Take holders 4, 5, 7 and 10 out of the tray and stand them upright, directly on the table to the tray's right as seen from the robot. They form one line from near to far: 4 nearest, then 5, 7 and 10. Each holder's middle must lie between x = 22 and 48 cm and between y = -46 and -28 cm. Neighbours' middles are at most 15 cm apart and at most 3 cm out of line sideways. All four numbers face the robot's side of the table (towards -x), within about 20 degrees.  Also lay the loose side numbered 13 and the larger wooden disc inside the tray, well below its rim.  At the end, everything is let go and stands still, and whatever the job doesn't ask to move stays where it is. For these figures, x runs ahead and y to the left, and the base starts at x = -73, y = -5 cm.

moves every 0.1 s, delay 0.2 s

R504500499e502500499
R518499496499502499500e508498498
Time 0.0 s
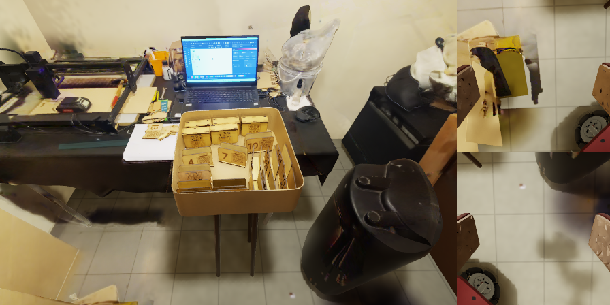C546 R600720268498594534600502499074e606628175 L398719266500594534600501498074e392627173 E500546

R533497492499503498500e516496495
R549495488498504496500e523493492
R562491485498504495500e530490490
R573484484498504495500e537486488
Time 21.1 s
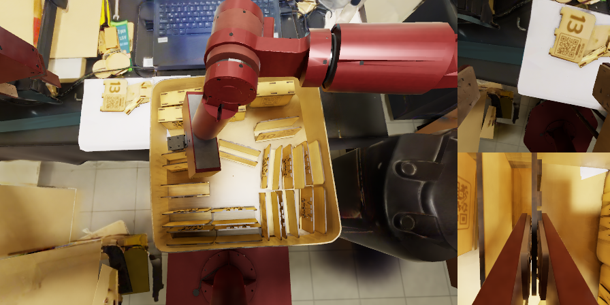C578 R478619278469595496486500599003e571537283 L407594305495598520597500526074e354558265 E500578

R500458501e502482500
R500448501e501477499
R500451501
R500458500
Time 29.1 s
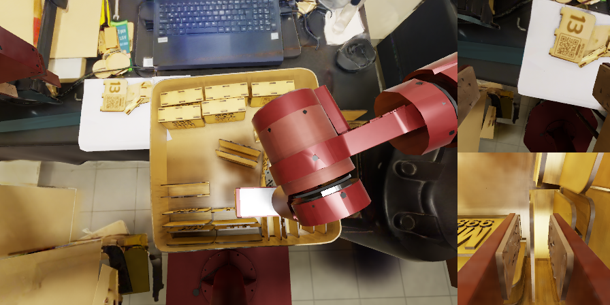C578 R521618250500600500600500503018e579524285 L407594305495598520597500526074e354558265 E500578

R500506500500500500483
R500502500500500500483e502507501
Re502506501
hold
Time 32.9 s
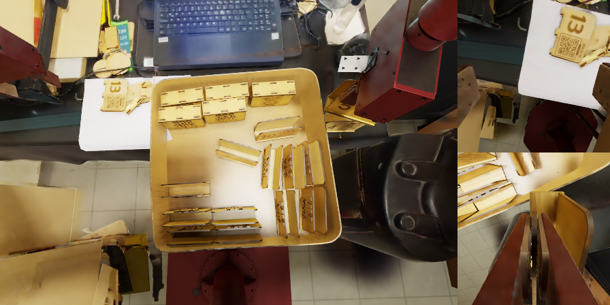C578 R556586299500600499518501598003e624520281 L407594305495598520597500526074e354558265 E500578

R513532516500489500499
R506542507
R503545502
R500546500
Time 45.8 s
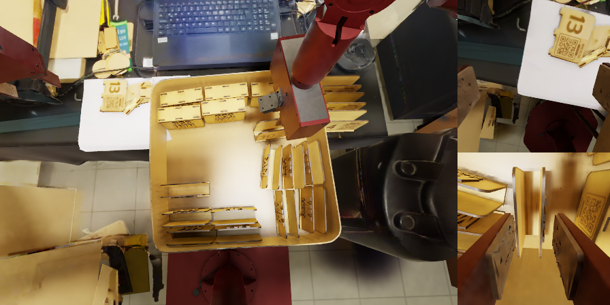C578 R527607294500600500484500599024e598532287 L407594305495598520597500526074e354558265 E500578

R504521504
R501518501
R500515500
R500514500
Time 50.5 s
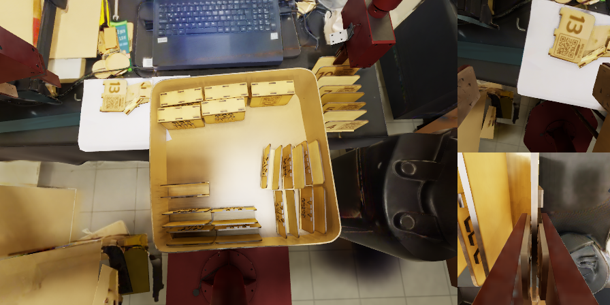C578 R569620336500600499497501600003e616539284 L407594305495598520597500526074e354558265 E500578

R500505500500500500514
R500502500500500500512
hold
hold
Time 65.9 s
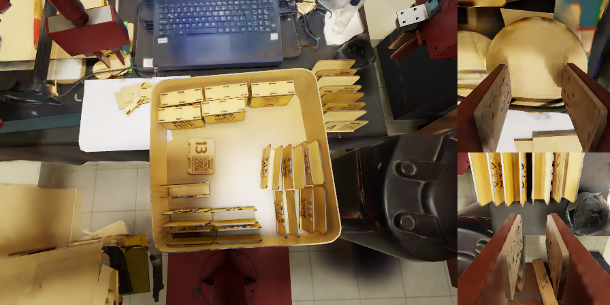C578 R579588319500600500497501600015e635521276 L422631345500600501598500520037e388559281 E500578

L500501500499500500511
hold
hold
hold
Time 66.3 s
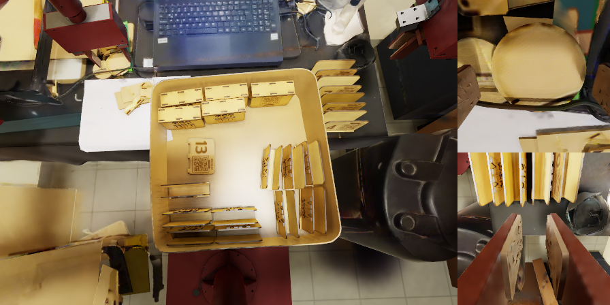C578 R579588319500600500497501600015e635521276 L422631345500600500598500520073e389558281 E500578

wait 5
L500505499
L500509500
L500510500
L500509499
L500508500
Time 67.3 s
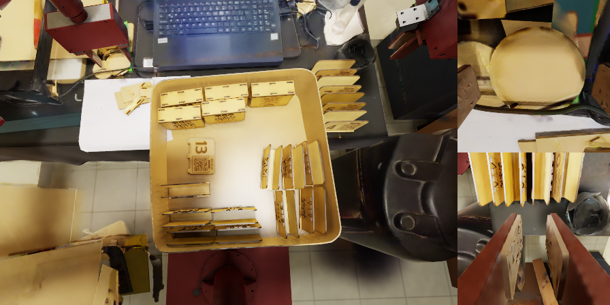C578 R579588319500600499497501600015e635521276 L422632345500600500598500520073e390558281 E500578

L500507500
L500504499
L499502499
hold
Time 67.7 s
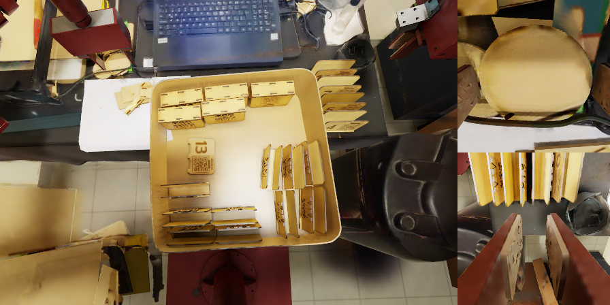C578 R579588319500600499497501600015e635521276 L422635345500600500598500520073e390559281 E500578

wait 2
L500501500500501500460
L500501500500501500460
L500501500500500500460
L499501500500500500460
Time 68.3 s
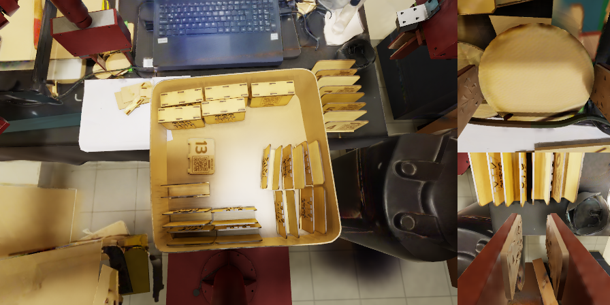C578 R579588319500600499497501600015e635521276 L422635345500600500598500519068e390559281 E500578

L499501500500500500460
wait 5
L500500503
L500498506
L500496507
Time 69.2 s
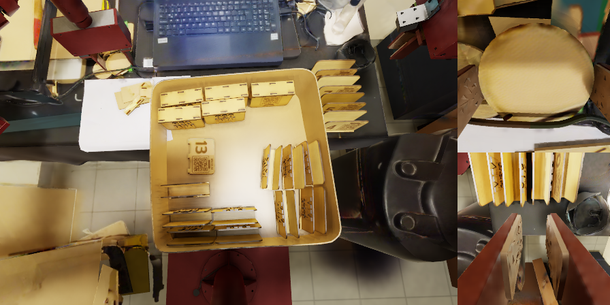C578 R579588319500600499497501600015e635521276 L422635346500600500598500519068e392559281 E500578

L500496508
L500491506
L500486504
L500479502
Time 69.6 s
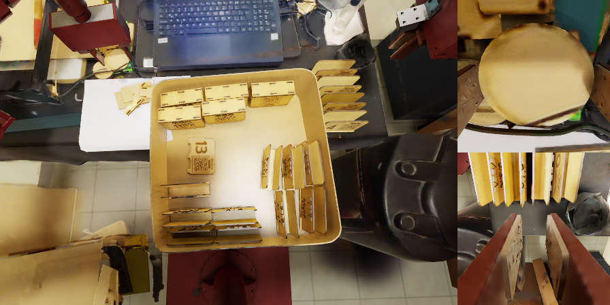C578 R579588319500600499497501600015e635521276 L422632349500600500598500519068e394556283 E500578

L500472501
L500477501
L499485500
L500493500
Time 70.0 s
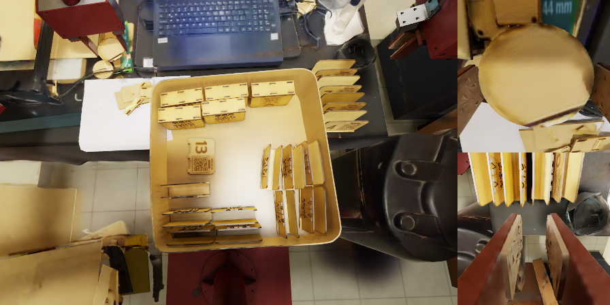C578 R579588319500600499497501600015e635521276 L422622350500600501598500518068e394553284 E500578

hold
hold
hold
hold
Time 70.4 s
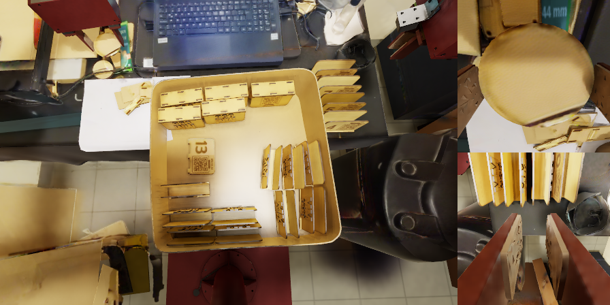C578 R579588319500600499497501600015e635521276 L422621349500600500598500519068e393550284 E500578

L502494498
L504487496
L510472491
L515460488
L527461479500501500490
L538466470500502500490
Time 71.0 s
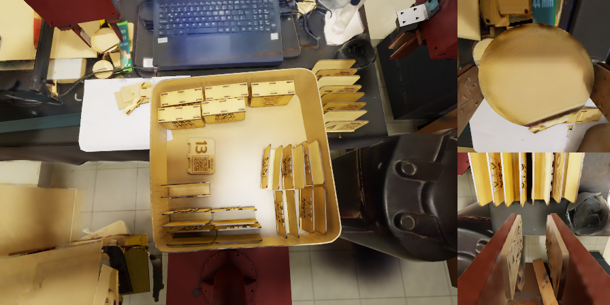C578 R579588319500600499497501600015e635521276 L426609346500600500598500519068e392547284 E500578

L544482465500504500490
L548496463500504500490
L549501462500504500490
L550501461500504499490
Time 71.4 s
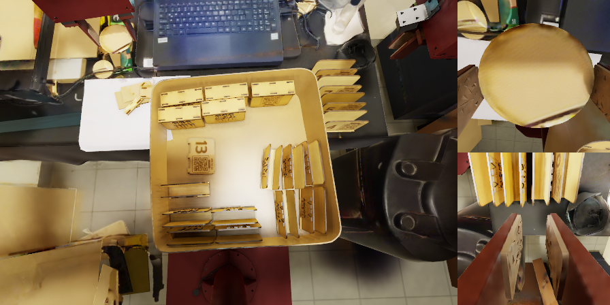C578 R579588319500600499497501600015e635521276 L448599330500600501599500515068e396544285 E500578

L550501461499504499490
L550501461499504500490
L550501460500504500490
L550501460500504500490
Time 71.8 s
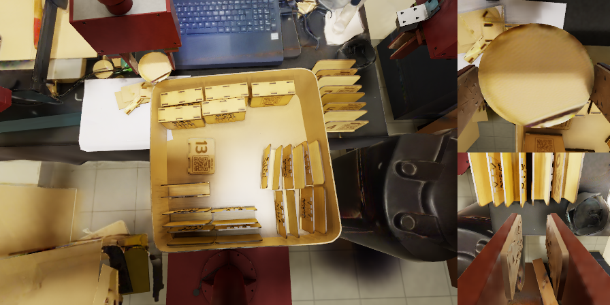C578 R579588319500600499497501600015e635521276 L467599315501600501599499511068e405546285 E500578

L550500461500504500490
L550500461500505500490
L549506462500505500490
L548511463500504500490
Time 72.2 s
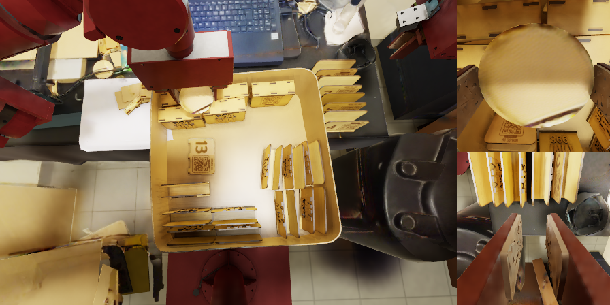C578 R579588319500600499497501600015e635521276 L489600297500600500600500504068e421547283 E500578

L533526474e526502491
L518541485e511510494
L507547494
L501550498
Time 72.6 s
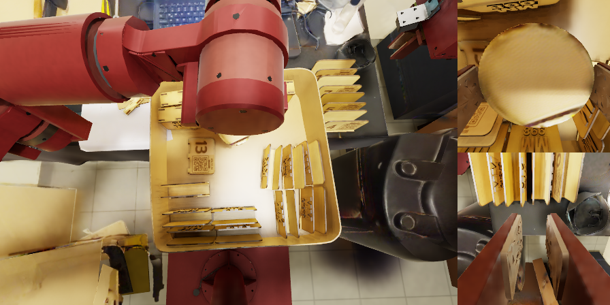C578 R579588319500600499497501600015e635521276 L504610286500600500600500501068e433549279 E500578

L500541499
L500532499
L500522500
L499514500e500500500
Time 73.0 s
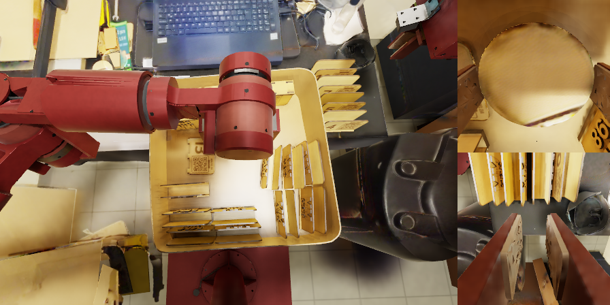C578 R581590319500600499498501600015e636523275 L506630286501600500600499500068e435559278 E500578

L499511500e500497501
L500509500
L500505500500500500514
L500502500500500500507
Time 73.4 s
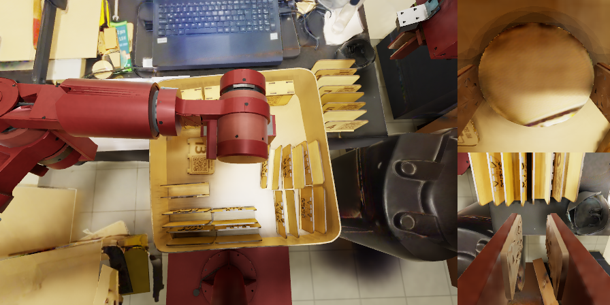C578 R581590319500600499498501600015e636523275 L506635286501600500600499500068e434561278 E500578

hold
hold
hold
hold
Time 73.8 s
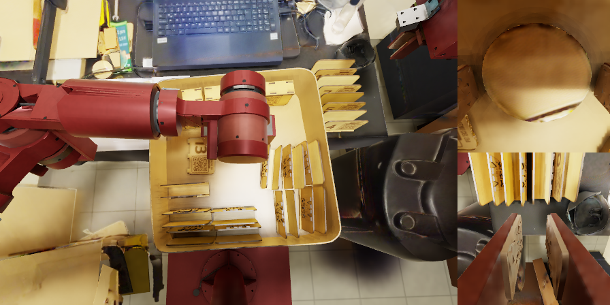C578 R581590319500600499498501600015e636523275 L506636286500600500600500500076e435560278 E500578

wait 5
L500493500
L500486500
L499471500
L499459500
L499449500
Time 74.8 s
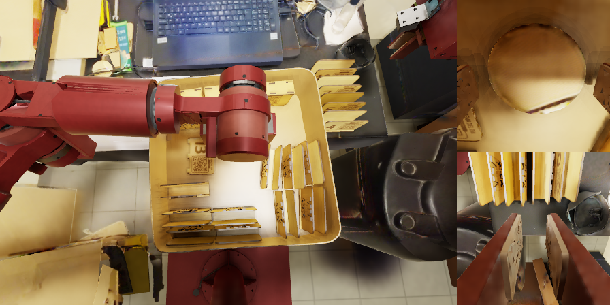C578 R581590319500600499498501600015e636523275 L505629286500600500600500500075e434557279 E500578

L498442500
L483446502e485462510
L468452502e471466513
L453467504
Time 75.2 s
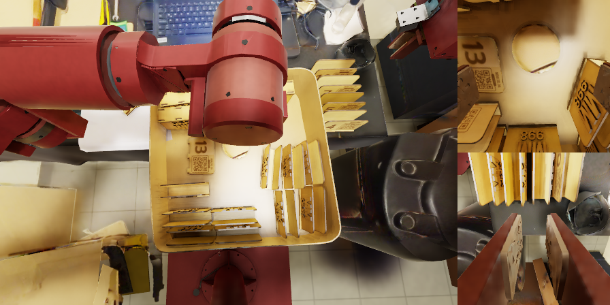C578 R581590319500600499498501600015e636523275 L501604285500600500600500499075e428545283 E500578

L443482504
L440489503
L440491503
L447492503
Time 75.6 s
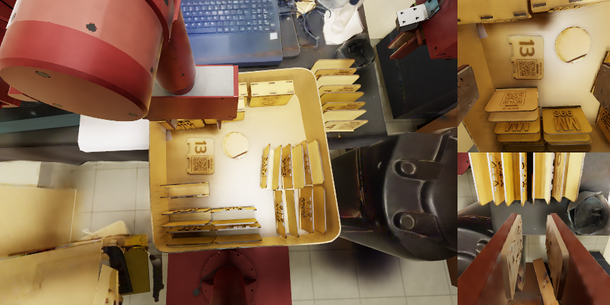C578 R581590319500600499498501600015e636523275 L480595287500600501600500499075e411539286 E500578

L453493502
L467496501
L480498501
L490499501
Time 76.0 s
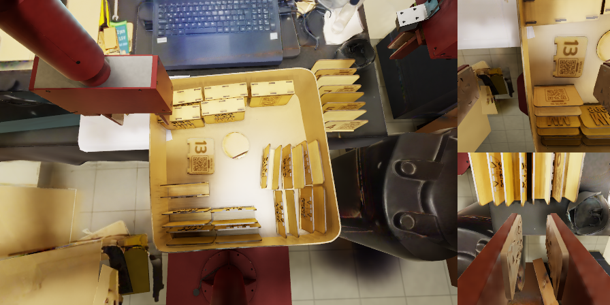C578 R580590319500600499498501600015e636523275 L459592288500600501600500500075e393540286 E500578

L497500501
hold
hold
hold
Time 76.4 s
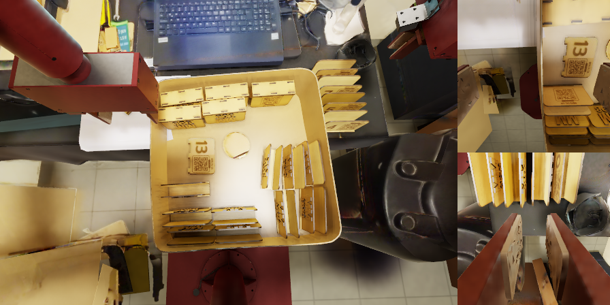C578 R579588319500600499497501600015e635521276 L457590287500600501600500501075e389538285 E500578

hold
hold
hold
hold
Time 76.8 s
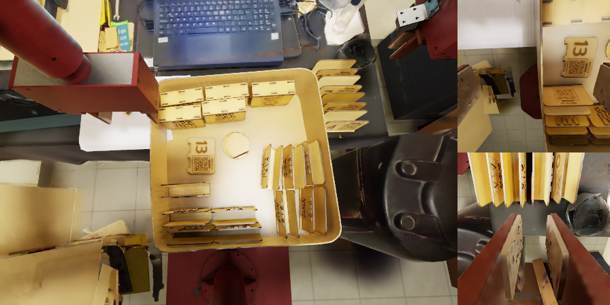C578 R579588319500600499497501600015e635521276 L457590287500600501600500501075e389538285 E500578

hold
hold
hold
hold
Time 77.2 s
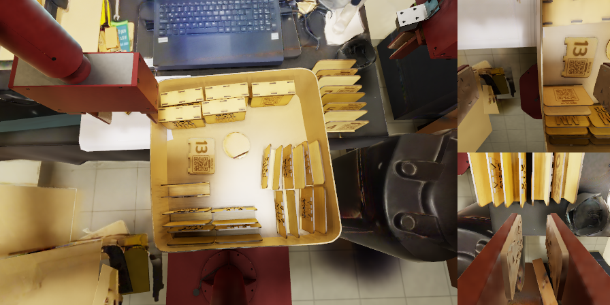C578 R579588319500600499497501600015e635521276 L457590287500600501600500501075e389538285 E500578

hold
hold
hold
hold
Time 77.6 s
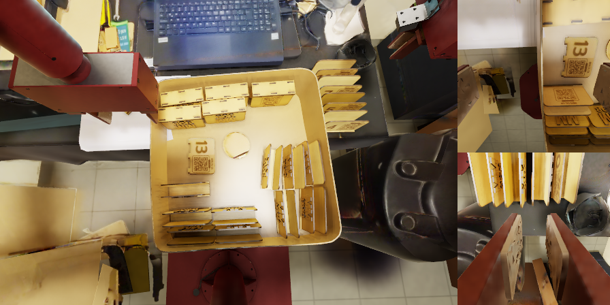C578 R579588319500600499497501600015e635521276 L457590287500600501600500501075e389538285 E500578

done
